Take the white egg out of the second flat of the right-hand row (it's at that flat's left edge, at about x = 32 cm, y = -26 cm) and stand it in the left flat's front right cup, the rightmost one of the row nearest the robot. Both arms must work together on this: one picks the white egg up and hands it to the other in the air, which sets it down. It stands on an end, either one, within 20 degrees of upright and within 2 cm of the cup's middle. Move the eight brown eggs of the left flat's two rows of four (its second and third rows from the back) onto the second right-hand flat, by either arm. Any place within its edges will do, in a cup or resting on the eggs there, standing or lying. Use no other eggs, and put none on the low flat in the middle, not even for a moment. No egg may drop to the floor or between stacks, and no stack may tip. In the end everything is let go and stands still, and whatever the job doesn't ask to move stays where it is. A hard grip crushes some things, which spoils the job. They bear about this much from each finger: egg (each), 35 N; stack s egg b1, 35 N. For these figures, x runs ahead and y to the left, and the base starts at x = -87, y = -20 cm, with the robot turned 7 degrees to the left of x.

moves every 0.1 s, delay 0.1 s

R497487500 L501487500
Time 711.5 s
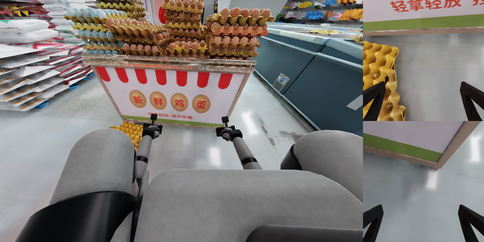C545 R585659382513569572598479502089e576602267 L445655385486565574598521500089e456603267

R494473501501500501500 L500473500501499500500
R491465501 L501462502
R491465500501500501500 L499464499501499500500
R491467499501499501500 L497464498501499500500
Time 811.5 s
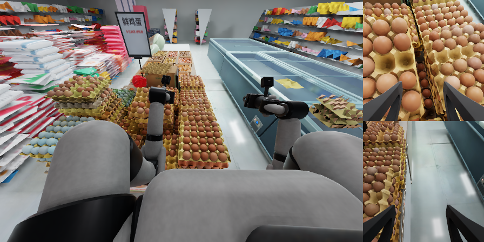C546 R597584371507541591600500492059e587604260 L481594387518556581598499478048e471602278

L467504490498499501500
L467506488497499501500
L467507487496499500500
L466508488496499500500
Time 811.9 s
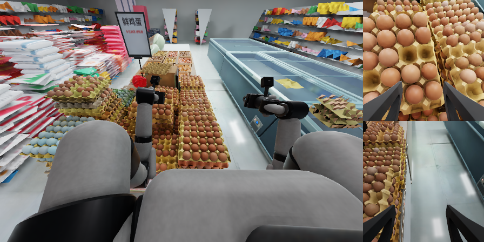C546 R597584371507541591600500492059e587604260 L467594384516557580598500481048e463602276

L467508488497499501500
L467508487497499501500
L468508487496499501500
L468508488496498501500
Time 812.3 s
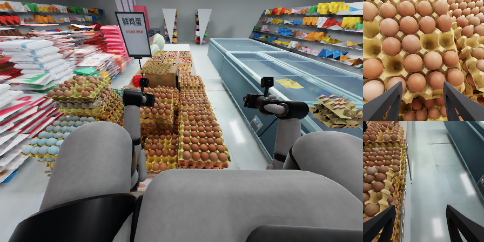C546 R597584371507541591600500492059e587604260 L453596380514560578599500483048e455602272

L468509488496498500500
L467511487496499500500
L467513487496499500500
L468513487496499500500
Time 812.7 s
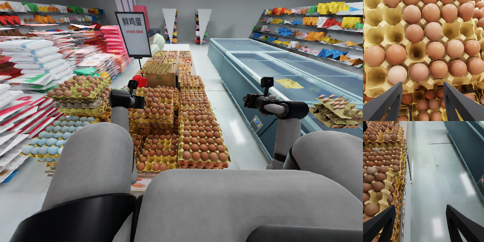C546 R597584371507541591600500492059e587604260 L439598375511564576599499486048e448601269

L469513488496499501500
L469513488496499501500
L469515487495500500500e480493487
L469515487495500500500e480492487
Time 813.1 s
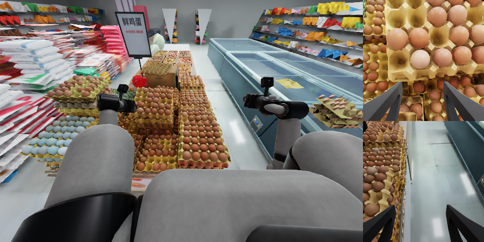C546 R597584371507541591600500492059e587604260 L426602371509567573599499489048e442599265

L467515486495499502500
L468516487495499502500
L471518486495499500500
L471518486495499500500
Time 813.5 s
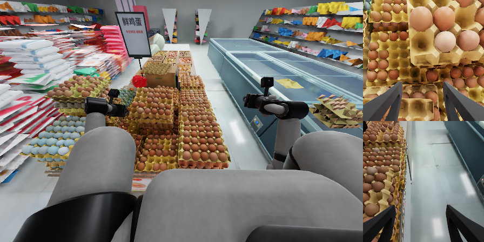C546 R597584371507541591600500492059e587604260 L412608366507572569600500491048e436597260

L471519486494500501500
L472519486494500501500
L472519486494499500500
L472520486494499500500
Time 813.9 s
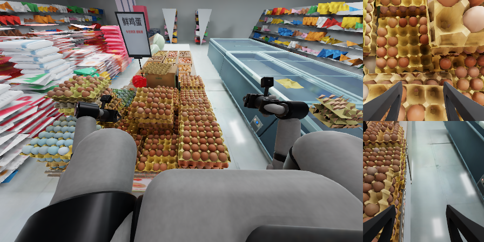C546 R597584371507541591600500492059e587604260 L400615360505577564600500493048e432594257

L472521486494500500500
L472520485494500500500
L472520485494499501500
L472519485494499501500
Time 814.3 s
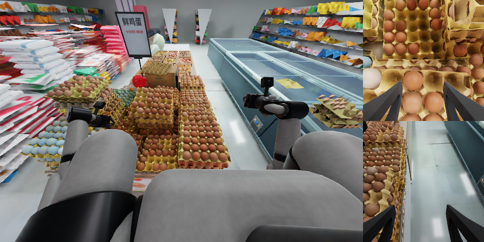C546 R597584371507541591600500492059e587604260 L389623355504582557600499495048e428591255

L472520485494500500500
L472520485494500501500
L484512492496500501500
L489512495497500501500
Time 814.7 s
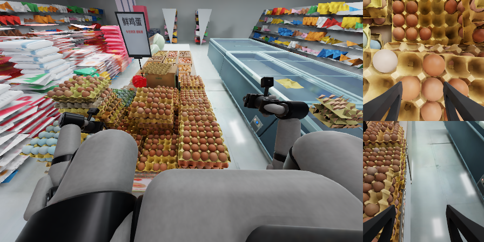C546 R597584371507541591600500492059e587604260 L378631349503586551600499497048e426589255

L488514496
L485518493497500501500
L492512495
L497509498
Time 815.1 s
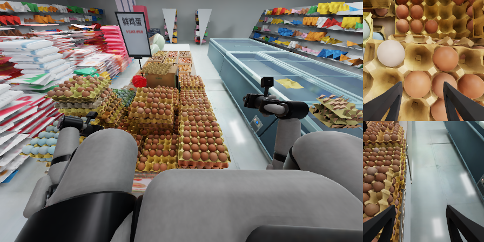C546 R597584371507541591600500492059e587604260 L374637347503587549600498497048e425588256

L497508500
L497511499
L497511498
L499510499498500501500
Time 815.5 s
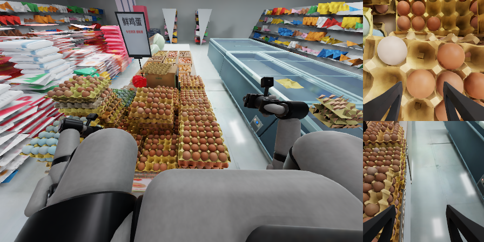C546 R597584371507541591600500492059e587604260 L372639346503587548600499497048e426588256

L498508500
L498507501
L497508499
L499506499
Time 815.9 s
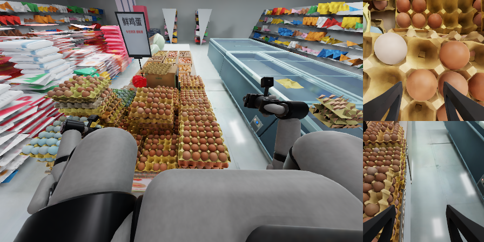C546 R597584371507541591600500492059e587604260 L372642346502588547600499497048e426588257

L500504500
L499502500
L499502500
hold
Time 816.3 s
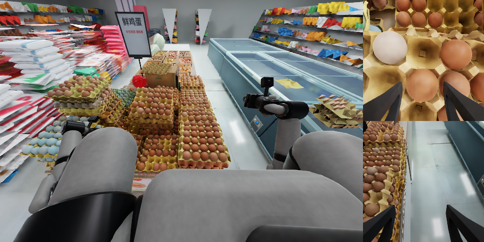C546 R597584371507541591600500492059e587604260 L372643346502588547600499497048e426588257

hold
hold
hold
hold
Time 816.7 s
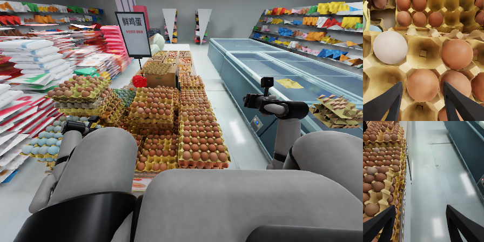C546 R597584371507541591600500492059e587604260 L372643346502588547600500497048e426588258

L500503499
L500506498
L500509498
L500508498
L501508498
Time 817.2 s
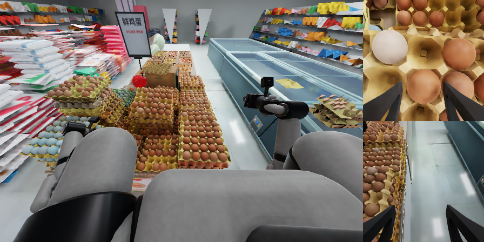C546 R597584371507541591600500492059e587604260 L371645346501588547600500497048e427589258

L500507499
L500507498
L500506499
L500506500
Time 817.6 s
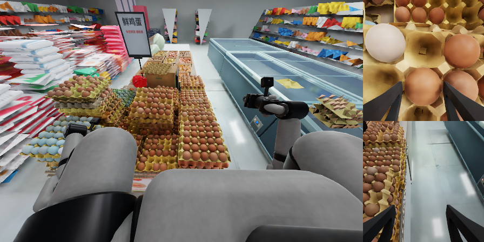C546 R597584371507541591600500492059e587604260 L371648346502588547600500497048e427589258

L500507500
L501505500
L501503499500500499495
L501503499500500499495
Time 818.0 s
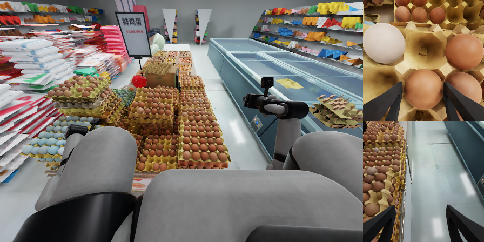C546 R597584371507541591600500492059e587604260 L371649346501588547600500496048e427589258

L500503499500500500492
L500503498499500500495
L500502498500500500495
L500503498500500500506
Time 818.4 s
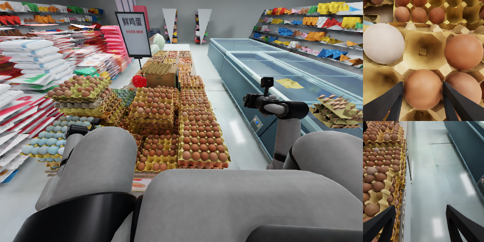C546 R597584371507541591600500492059e587604260 L371649346502588547600500496046e427589258

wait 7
L500488499
L500475499
L501466499
L500462500
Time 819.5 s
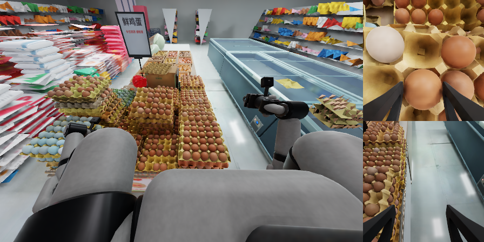C546 R597584371507541591600500492059e587604260 L372644346501588547600501496046e427589257

L509464503501500499500
L516468506503501498500
L524476509504501498500
L528482510504501498500
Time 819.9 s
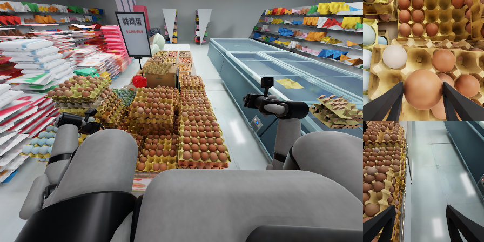C546 R597584371507541591600500492059e587604260 L375630348501587550600501496046e425588255

L531482512505501498500
L530484511506501498500
L529484512506501498500
L530484512505501498500
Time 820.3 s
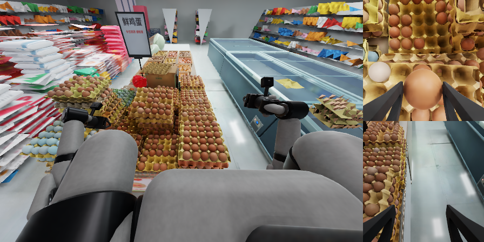C546 R597584371507541591600500492059e587604260 L387622354503583556600501493046e427590255

L531484512505501498500
L532483514506501498500
L532483514506501498500
L532482514506501498500
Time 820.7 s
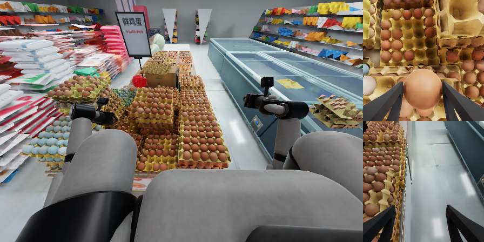C546 R597584371507541591600500492059e587604260 L398616359504578562600501492046e431593256

L533483514505502498500
L533484513505502498500
L533484513505501499500
L533485512505501499500
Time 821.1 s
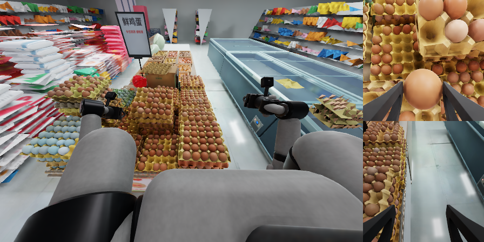C546 R597584371507541591600500492059e587604260 L411609364507574567600500490046e435596259

L534486512505502498500
L531486512504501499500
L532487512504501499500
L533487512504501499500
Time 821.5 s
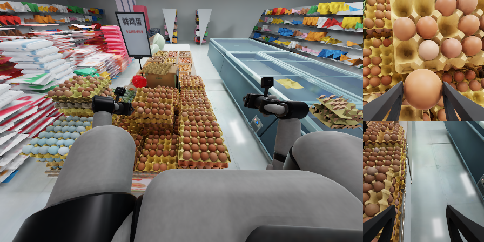C546 R597584371507541591600500492059e587604260 L424604370509569572599500488046e440599263

L533489511504501499500
L534489510504502499500
L533490510504501499500
L533491510503501499500
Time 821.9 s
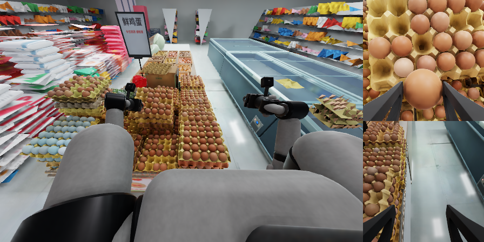C546 R597584371507541591600500492059e587604260 L438600375511565575599500485046e446600267

L534492510502502499500e511501510
L533491510503502499500e511500510
L535492509503502498500
L537494509502502498500
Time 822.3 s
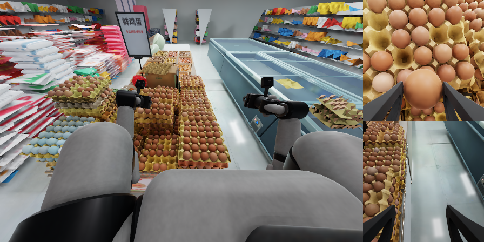C546 R597584371507541591600500492059e587604260 L451598379513562577599500483046e452601271

L536493509502502499500
L533494509503501499500
L533496509502501499500
L534497510502502499500e515499509
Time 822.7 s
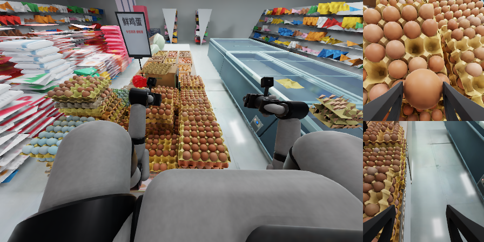C546 R597584371507541591600500492059e587604260 L466596383516559579598500480046e459602275

L534497510
L535498509502502499500
L537503508
L532506507
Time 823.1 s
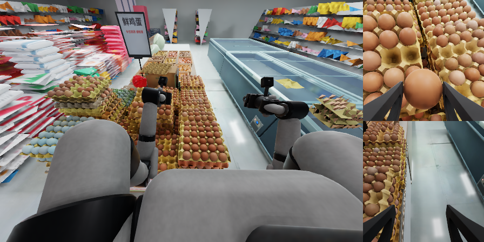C546 R597584371507541591600500492059e587604260 L480596386518557580598500478046e466602278

L532512505499500499500
L531516503498499499500
L528523500496498500500
L527525499496498500500
